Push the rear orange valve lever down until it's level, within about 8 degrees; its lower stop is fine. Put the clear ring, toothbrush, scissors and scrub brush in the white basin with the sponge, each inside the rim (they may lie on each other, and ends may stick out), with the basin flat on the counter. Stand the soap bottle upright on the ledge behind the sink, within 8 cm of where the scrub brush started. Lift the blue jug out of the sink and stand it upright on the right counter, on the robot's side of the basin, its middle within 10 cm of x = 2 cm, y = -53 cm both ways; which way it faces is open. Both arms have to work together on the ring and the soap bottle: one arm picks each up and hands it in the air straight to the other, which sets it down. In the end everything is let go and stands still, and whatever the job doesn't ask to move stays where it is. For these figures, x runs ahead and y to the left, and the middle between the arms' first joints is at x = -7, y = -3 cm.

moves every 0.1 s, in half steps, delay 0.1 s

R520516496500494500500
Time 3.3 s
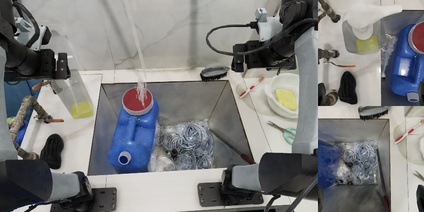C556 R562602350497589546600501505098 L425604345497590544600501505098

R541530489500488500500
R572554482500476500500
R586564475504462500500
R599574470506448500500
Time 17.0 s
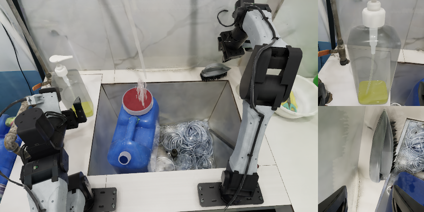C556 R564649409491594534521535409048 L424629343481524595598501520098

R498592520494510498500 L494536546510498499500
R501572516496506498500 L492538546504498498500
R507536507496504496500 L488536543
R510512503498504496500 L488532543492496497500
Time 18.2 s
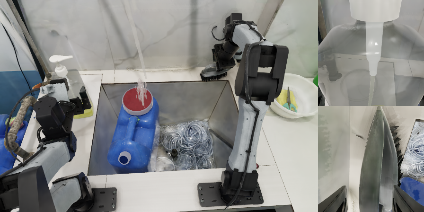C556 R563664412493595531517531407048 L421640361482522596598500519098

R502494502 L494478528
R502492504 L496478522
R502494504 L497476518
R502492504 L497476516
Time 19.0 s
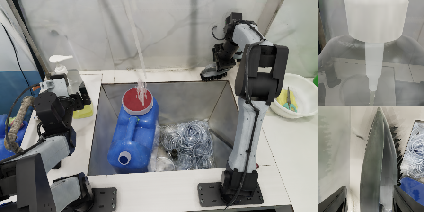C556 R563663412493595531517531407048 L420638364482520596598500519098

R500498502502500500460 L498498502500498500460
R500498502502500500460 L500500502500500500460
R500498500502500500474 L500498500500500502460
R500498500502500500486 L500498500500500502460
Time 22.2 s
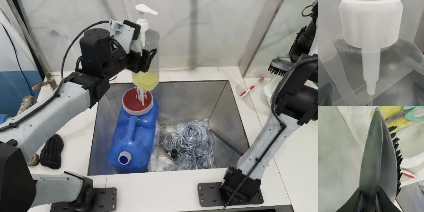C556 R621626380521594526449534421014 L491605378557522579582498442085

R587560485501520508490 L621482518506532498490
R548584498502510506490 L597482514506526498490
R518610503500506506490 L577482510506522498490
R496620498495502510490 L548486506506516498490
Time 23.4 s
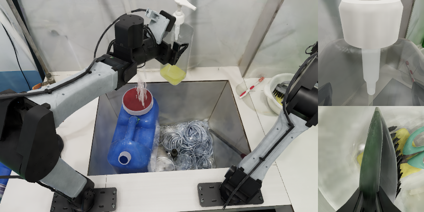C556 R636658376521595523438531428014 L514603382571520567569499427084

R498488504
R498488504504500500526
R498490504504500500526
R498492502502500500519
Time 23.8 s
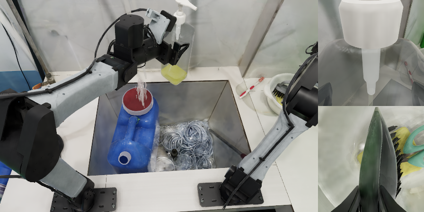C556 R635657377520595524438531428029 L514603382572520566568499426084

hold
hold
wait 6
R495474492
R487446485
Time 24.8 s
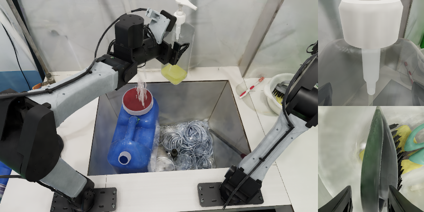C556 R635656376520595524438531428039 L514602382572519566568499426084

R477412484511482485500
R473380490527464468500
R449390484532444456500
R427420482530428452500
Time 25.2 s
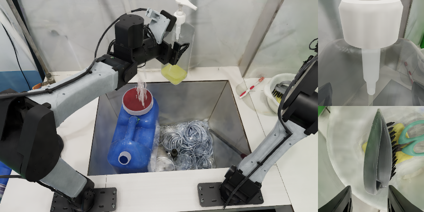C556 R632643373526591533446542427039 L514602382572519566568499426084

R407462484524418450500
R395486490522410448500
R384496493522406446500
R378496494523404442500
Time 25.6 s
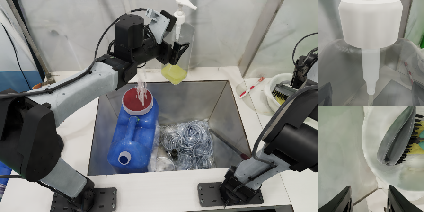C556 R620633370534571562490568427039 L514602382572519566568499426084

R368496495525404438505
R362496495527404436505
R354500492529406436517
R348502492531406436515
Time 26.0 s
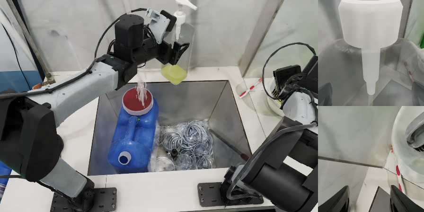C556 R601630368521547585542574448047 L514602382572519566568499426084

R338506489531406436523
R335508485533406434516
R331508480537408435522
R329512476539410435515
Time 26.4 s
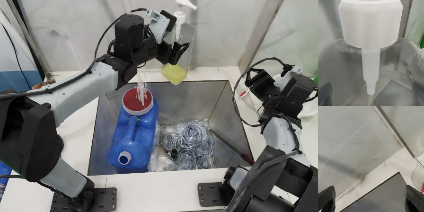C556 R578628366492526596580560490077 L514602382572519566568499426084

R330516472537412437518
R336518469537416439511
R356516470537426445505
R372516472534434449500
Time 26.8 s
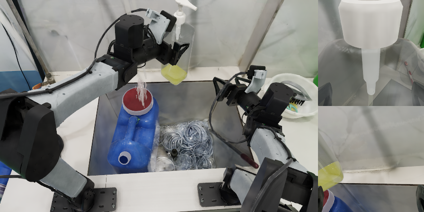C556 R552628363456513589587530538098 L514603382572520566568499426084

R400520476525448460500
R421522482521458466500
R453520488514474477500
R474516494507486487500
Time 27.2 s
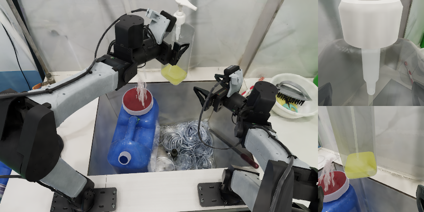C556 R537629360437512577577507563098 L514603382572520566568499426084

R488514497503492492500
R492514499500494496500
R492514499498494496500
R492514499498494498500
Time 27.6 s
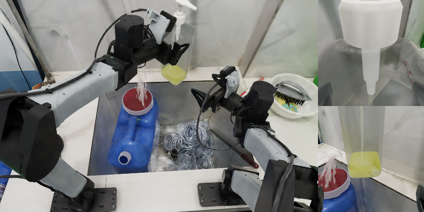C556 R535629359435513575576502565098 L514603382572520566568499426085

R492510497
R496506498
R498502498
hold
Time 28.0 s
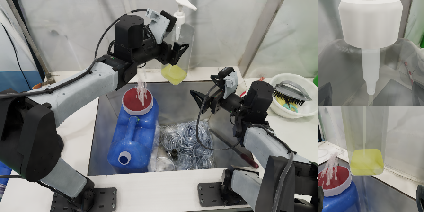C556 R534631359434513574574501567098 L514603382572520566568499426085

hold
hold
R476504520
R455508538500498500500
R439514565
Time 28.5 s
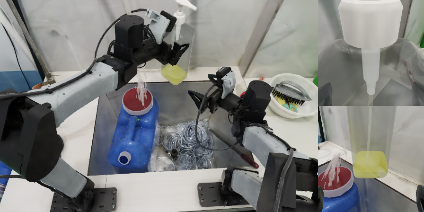C556 R531631360431513571571500570098 L514603382572520566568499426085

R439508589496510502500
R446496598498514502500
R456492593500516502500
R472490578500516504500
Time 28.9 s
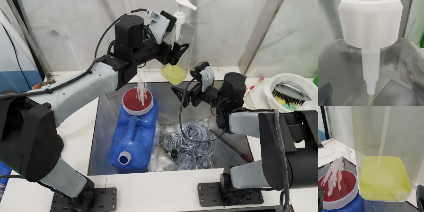C556 R518636369428515568568500573098 L514603382572520566568499427085

R477488566502514504500
R490484547502512504500
R499482532502512504500
R506478525502510504500
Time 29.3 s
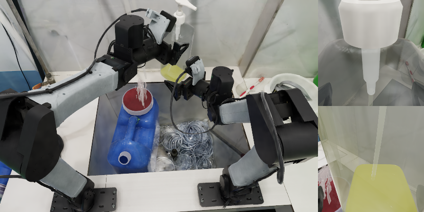C556 R513637376430516570571501571098 L514603382572520567568500427085

R504478520502508504500
R504478520502508504500
R505480518502506504500
R503484514502506502500
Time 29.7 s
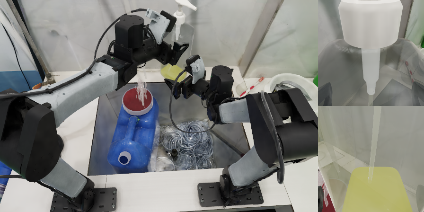C556 R513635378431515571572501569098 L514603382572520567568500427085

R501492508
R502496504500502500460
R502498502500500500460
R500498500500500500460
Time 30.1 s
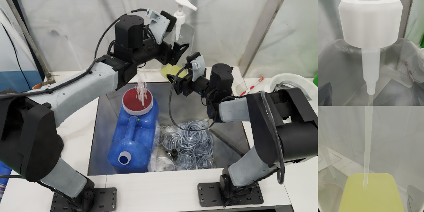C556 R514635379433514572573501568073 L514603382572520566568499426085

R500498500500500500460
R500498500500498500460
R500498500500498500460
hold
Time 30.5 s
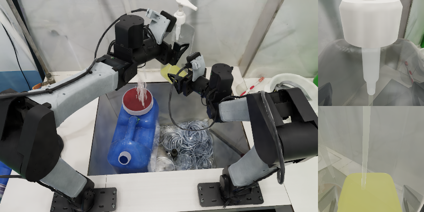C556 R514635379433515572573501568068 L514603382572520566568499427084

hold
hold
hold
L500498500500500500515
L500500500500500500515
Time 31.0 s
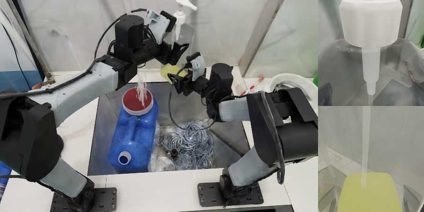C556 R514635379433515572573501568068 L514603382572520567568499427085

L500498500500500500513
R498494500
R498494500
R498494500
R513494513 L487498489
R526494524 L474494476
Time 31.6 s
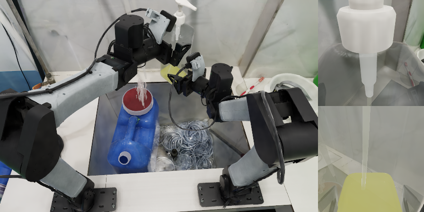C556 R514635379432515572573502568068 L514603382572519566568499426098

R545496542502502500490 L455490458500500502500
R556500551 L442480447500500502500
R579508565502516500490 L410488443491500515500
R598516574500528498490 L389504439480500528500
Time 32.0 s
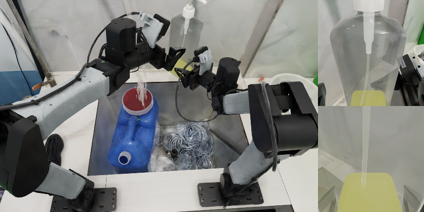C556 R524634388435514575576502565068 L506603374571526565568496427098

R609530567500544498490 L371530458473500542500
R614536557500558498490 L369534477474504548500
R614552553498568498490 L369538502478508550500
R618570554494574500490 L372550516478512552500
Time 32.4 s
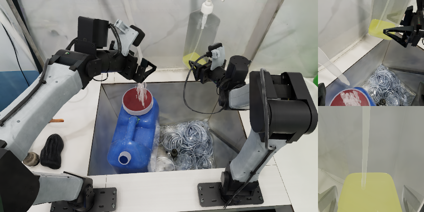C556 R537637397451511586587499550068 L485613366560558556572492431098

R609594563490572501490 L374572526476514552500
R599604570490568503490 L371582530476514552500
R575602560494556502490 L365584533476514550493
R557596541498544502490 L359584533476514550493
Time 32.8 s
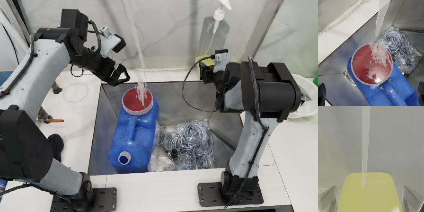C556 R552653409483514598598500517068 L461628368542584535572493431095

R535588519498530502490 L355590532474514550481
R517582507496520502490 L353592530472516550484
R510564503496512502490 L355592528472516548477
R506548500498508502490 L355590526472514546484
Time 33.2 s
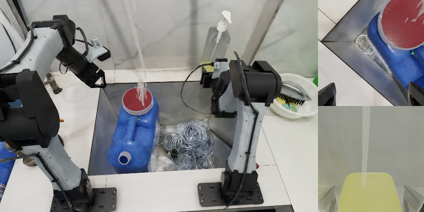C556 R556666411493514599600500507068 L439644372523596516571495430069

R504528500498506500490 L370580522475512540478
R502516498 L382568519475510536485
R502508498 L407552513479510530484
R502508498 L423542510484508525491
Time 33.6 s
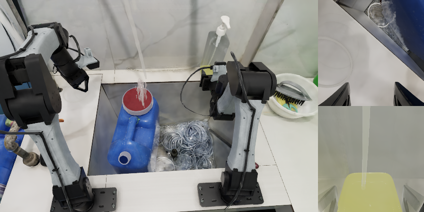C556 R557668411494514599600500506068 L422657376507600502570496428042

R502508498 L448524504491506517495
R500508498 L466510503495506512500
R500508498498504500531 L478502502497504508500
R500506498500502500531 L484502503498504506500
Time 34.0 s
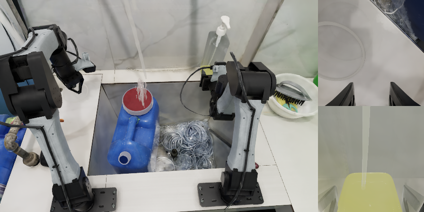C556 R557669411495515599600500505073 L417659376501600499568498427038

R502506498500502502525 L486504501
R500514496 L488504501
R500516494 L490504499
R498514494 L492502499
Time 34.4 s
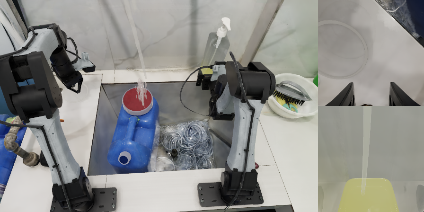C556 R557668412496513599600500504098 L416660376500600498568499426038

R498512496 L494500500
R498510496
R498508496
R498506496
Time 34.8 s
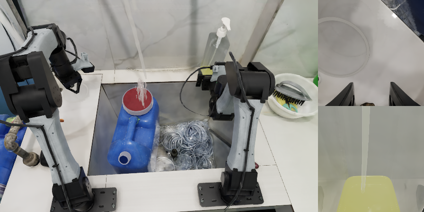C556 R557669412496514599600500504098 L415660376499600497567499426038

R500506496
R500506496
R500506496
R500504496
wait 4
L502532504502500498500
L503564508
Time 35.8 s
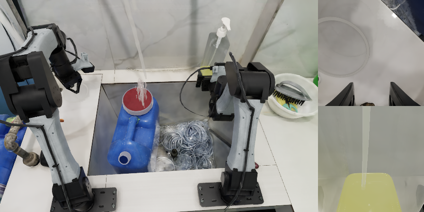C556 R557669411496514599600500504098 L415660377499600498567499426038

L506598498
L509620483492500495500
L510604479490500495500
L512580479492500495500
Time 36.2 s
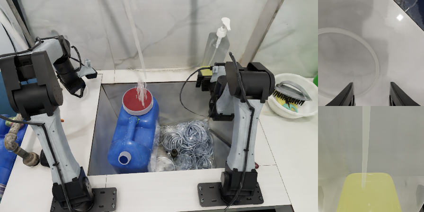C556 R557669411496514599600500504098 L414675379498600500567501426038

L509546483494500496500
L509526485
L509516487
L509514487
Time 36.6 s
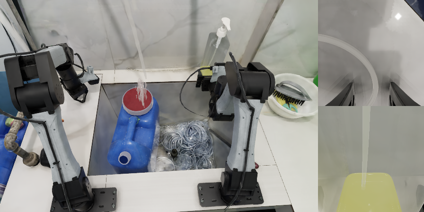C556 R557669411496514599600500504098 L414679378499600499567500426038

L509514487
L509514487
L509512489
L509512489
L509512489498500496462
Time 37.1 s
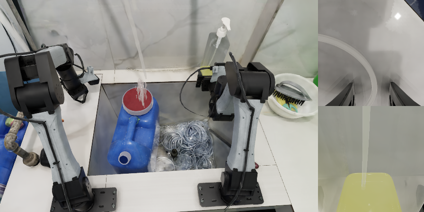C556 R557669411496514599600500504098 L415679378499600499567500426038

L509512489498500496462
L509510487498500496486
L509510487
L507510487
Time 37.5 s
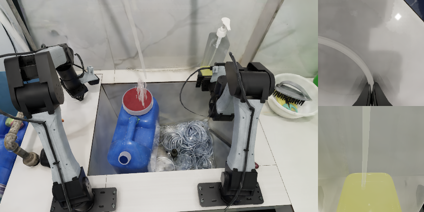C556 R557669411496514599600500504098 L415679378499600500567500426004

L509510487
L509510487
L509510487
L509510487
L507510487
L509510487
L509510487
L509510487
L507510487
R500486480 L511482487
R501476460 L513452487
R502452444 L531414488499498484497
R502422444510500499500 L548376504510496473497
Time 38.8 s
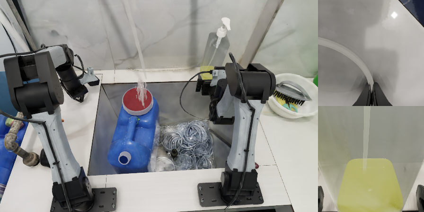C556 R556671404496520598600501504098 L416678373503600491567492427004

R500408428505494510500 L587360517526490452497
R497408413498490522500 L621354518535484437497
R485418415486480549500 L652366508534480423497
R466426427480472569500 L673386492527480414497
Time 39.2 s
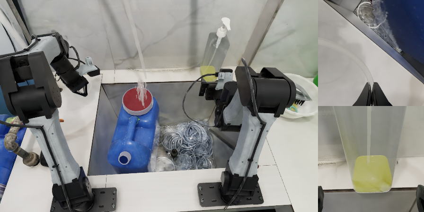C556 R557662392493524597600507505098 L427663374524597500568483429004

R449438442477466584500 L690404481519482411497
R436444449475462592500 L698406482515484409497
R428454450468460594500 L696398478511488409497
R424454450464460595500 L691390471507490408497
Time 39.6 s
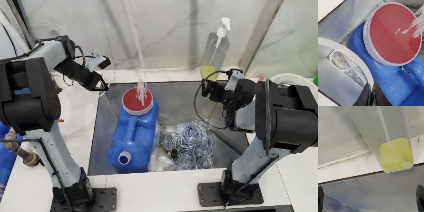C556 R552656381470534589588547511098 L452653373559580514564465432004

R420444451462460593494 L685388465501494412497
R419436453462460593494 L680388456493500415497
R425426458463460587477 L663396449482504422497
R429428458459460581480 L643408443473508432497
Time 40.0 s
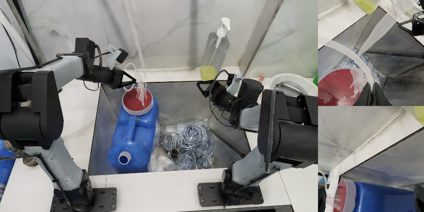C556 R541654372441533574554584506087 L481641373585548524548453426004

R439432461464462571472 L619422441467510441497
R447434466471466562481 L605434444464512451497
R458442473476472550472 L593444447463512457497
R466456477479478542480 L588448453467512463497
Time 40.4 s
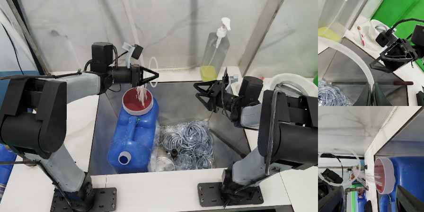C556 R532646366420519557519598494045 L502628369597517519525442422004

R477472484484484529490 L578464458466510469497
R483492487482488519500 L571482468464506473497
R487502489487492509500 L558494479466502479497
R491502491494494505500 L549496486469498483497
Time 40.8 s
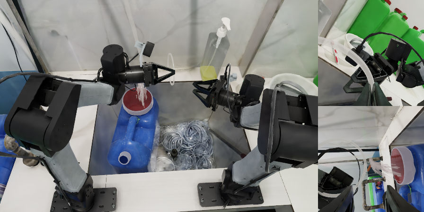C556 R530642365416513553508599489035 L514621363599501511509436424004

R491500493498494504500 L531498492477496490497
R491500493498494502500 L518500497482496495497
R492502495 L508502499488496497497
R496502498 L508502497494496498497
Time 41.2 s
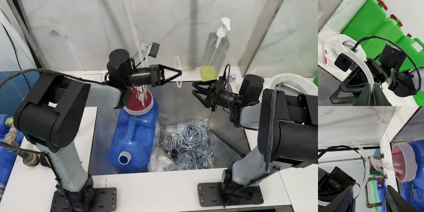C556 R529642364415513551507599487035 L517621363599498512507430429004

L508500495
L508502495
L506500496
hold
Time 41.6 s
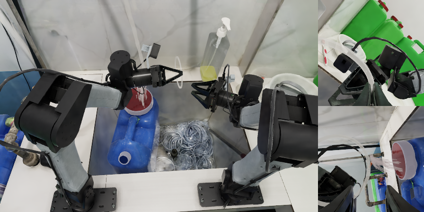C556 R529642364415513550507599486035 L518622363599498513507428431004

hold
hold
hold
hold
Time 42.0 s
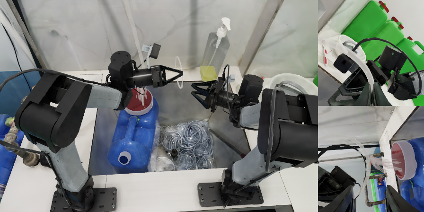C556 R529642364415513550507599487035 L518622363599498514508428431004

hold
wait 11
R481502511
R460504521
R445508534
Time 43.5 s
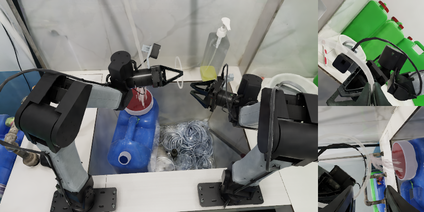C556 R527642364414513549508599489035 L518622363599498514508428431004

R444512544494506502500
R456512543494510504500
R467510539494512502500
R486506527492512501500
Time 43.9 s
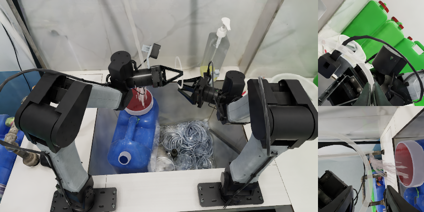C556 R515644369412512546509599490035 L518622363599498514508428431004

R498502520494510502500
R505500512496510502500
R505502508496508502500
R504500506498506502500
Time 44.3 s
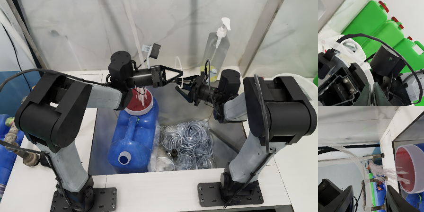C556 R515644371413513548509599489035 L518622363599498514508428431004

R504500504
R504502502
hold
R502504500498502500465
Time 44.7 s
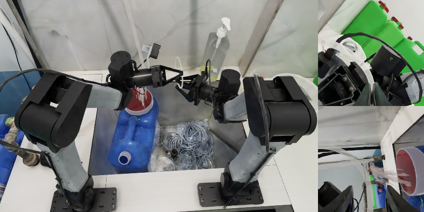C556 R515644372414512550508599489035 L518622363599498514508428431004

R500504498498500500465
R500502498498500500488
R500502496
R500502496
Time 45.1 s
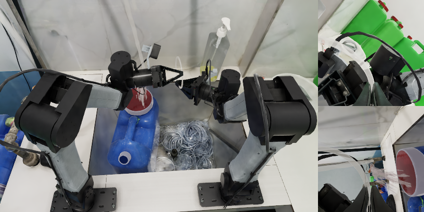C556 R515644372414513550507599487005 L518622362599498513508428431004

R500502496
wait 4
L500498500500500500528
L500498500500500500528
L500498500500500500519
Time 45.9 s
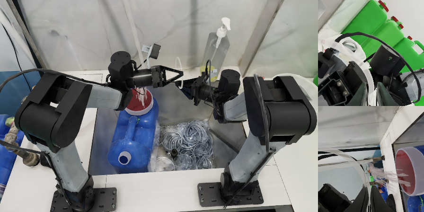C556 R515644372414513550508599487005 L518622362599498513508428431021

hold
hold
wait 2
R526496504 L470500498
R554494508 L442502493500498502500
